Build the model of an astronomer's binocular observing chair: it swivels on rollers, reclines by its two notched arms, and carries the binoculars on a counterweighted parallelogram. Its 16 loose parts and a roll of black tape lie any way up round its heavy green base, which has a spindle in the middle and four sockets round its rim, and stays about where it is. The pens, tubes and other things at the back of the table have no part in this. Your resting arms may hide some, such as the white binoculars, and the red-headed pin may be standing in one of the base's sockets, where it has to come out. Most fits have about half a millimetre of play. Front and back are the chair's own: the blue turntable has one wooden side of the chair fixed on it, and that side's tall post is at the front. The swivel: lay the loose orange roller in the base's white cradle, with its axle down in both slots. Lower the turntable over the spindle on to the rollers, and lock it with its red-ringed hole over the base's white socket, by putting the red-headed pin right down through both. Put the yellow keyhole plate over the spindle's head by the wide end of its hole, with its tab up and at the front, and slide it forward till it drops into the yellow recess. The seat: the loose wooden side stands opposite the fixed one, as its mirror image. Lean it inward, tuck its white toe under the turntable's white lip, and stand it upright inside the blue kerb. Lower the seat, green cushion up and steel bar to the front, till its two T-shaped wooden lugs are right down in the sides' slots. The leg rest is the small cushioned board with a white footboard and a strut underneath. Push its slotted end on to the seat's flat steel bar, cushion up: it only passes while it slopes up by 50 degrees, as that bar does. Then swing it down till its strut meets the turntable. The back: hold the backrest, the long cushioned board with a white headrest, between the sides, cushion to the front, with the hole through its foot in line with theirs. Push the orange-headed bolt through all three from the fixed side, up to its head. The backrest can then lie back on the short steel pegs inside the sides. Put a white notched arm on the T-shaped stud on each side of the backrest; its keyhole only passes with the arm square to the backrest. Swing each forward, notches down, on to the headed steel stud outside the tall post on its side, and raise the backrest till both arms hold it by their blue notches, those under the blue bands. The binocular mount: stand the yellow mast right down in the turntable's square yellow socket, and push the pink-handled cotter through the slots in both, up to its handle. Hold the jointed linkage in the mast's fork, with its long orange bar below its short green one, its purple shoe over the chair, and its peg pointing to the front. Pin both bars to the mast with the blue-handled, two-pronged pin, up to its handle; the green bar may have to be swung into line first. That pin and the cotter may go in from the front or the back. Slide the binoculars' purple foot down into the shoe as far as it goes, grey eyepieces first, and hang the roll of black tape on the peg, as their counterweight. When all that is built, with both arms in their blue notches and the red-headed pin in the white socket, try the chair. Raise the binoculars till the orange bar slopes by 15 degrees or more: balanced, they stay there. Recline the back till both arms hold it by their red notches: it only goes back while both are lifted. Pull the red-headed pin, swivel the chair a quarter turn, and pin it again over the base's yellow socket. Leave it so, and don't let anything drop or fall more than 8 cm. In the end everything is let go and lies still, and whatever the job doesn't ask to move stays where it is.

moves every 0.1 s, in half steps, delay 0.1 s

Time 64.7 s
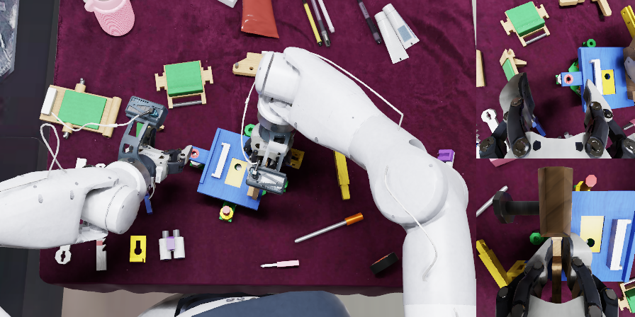C577 R512809314484586452404498529011e563717289 L470795330537572559592480465070e394696271

R502504506502498498490
R498502504
R496502500
Re486492499
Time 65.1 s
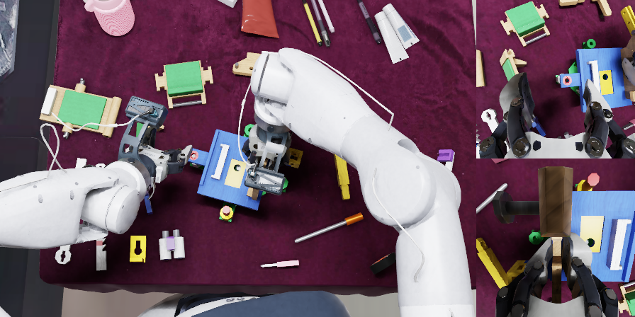C577 R512810315486587452404499527011e560716289 L470795330537572559592480465070e394696271

Re486492499
R506498505
R504498506
R500496504
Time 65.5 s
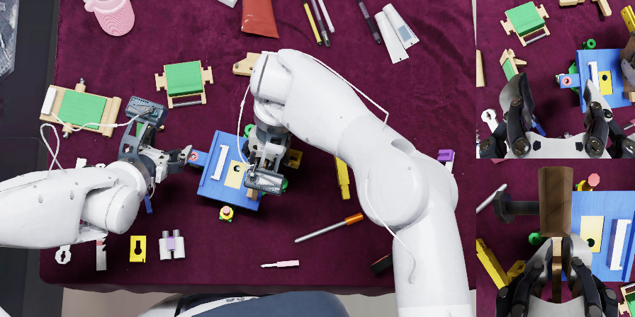C577 R512810315486587452404500527011e559715289 L470795330537572559592480466070e394696271

hold
hold
hold
hold
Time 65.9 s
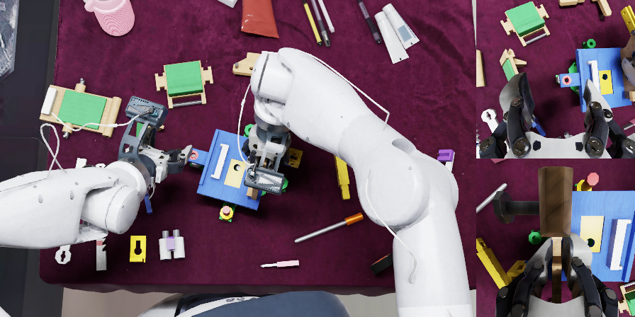C577 R512810315486587452404499528011e559715289 L470795330537572559592480465070e394696271

hold
R502500502
R504500502
R504500504
R506500504
R506504504
